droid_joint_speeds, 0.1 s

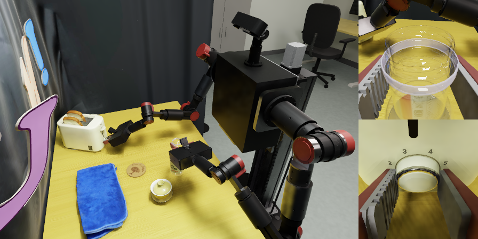R joints 122 -98 -97 -75 -38 63 41, 636 -332 46, 74 -40 -55, -48 -88 0, 28. L joints -93 -78 148 -134 -29 52 15, 340 -13 203, 17 -95 -27, -98 -18 0, 40. Torso joints 497. Base. Head 0 57. Camera 559 711 847, -25 -79 -56, -95 30 0

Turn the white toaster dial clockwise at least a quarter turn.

[-0.23, 0.09, 0.19, -0.25, 0.40, -0.36, 0.16, 0.69, 0.00, 0.00, 0.00, 0.00, 0.00, 0.00, 0.00, 0.49, 0.000, 0.000, 0.000, 0.00, 0.00, 0.00]
